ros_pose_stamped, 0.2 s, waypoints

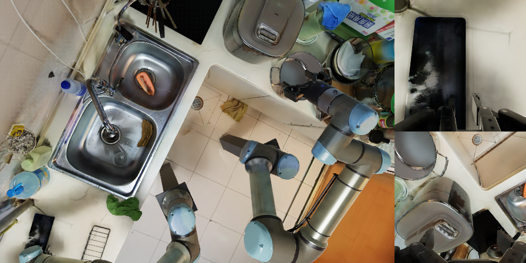R 374 -315 634, 50 -2 -87, -3 100 -4, 87. L 91 889 216, 22 -18 -96, -65 -76 0, 27. Camera 475 197 1552, -14 -13 -98, -40 -90 17
right_pose: {position: {x: 0.3742, y: -0.3152, z: 0.6345}, orientation: {x: -0.018, y: 0.966, z: -0.015, w: 0.256}}
right_gripper: {position: 0.0874}
left_pose: {position: {x: 0.0914, y: 0.8885, z: 0.2162}, orientation: {x: 0.928, y: -0.344, z: 0.135, w: 0.049}}
left_gripper: {position: 0.0266}

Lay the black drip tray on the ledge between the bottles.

left_pose: {position: {x: 0.0924, y: 0.8871, z: 0.2103}, orientation: {x: 0.928, y: -0.343, z: 0.135, w: 0.051}}
left_gripper: {position: 0.0233}
